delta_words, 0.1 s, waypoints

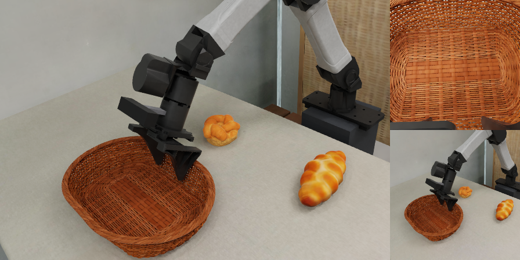R -111 507 635, -43 83 -35, -65 -1 76, 74. Camera 548, -6 55 83, 99 11 0

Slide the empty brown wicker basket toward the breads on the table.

R right 25 down 2 away 18 tipnear 1 cw 1 tipright 1 close 1
